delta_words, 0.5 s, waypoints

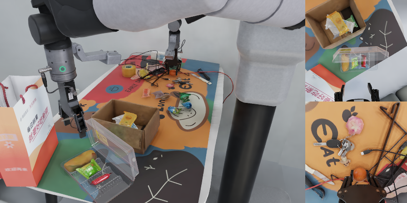R 109 550 1270, 0 100 -1, -96 0 28, 36. L -204 382 532, 0 100 -1, 68 -1 -74, 70. Camera 570, 0 50 87, 100 0 0

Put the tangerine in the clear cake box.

R right 1 up 37 away 1 close 7 L right 0 tipaway 0 open 1
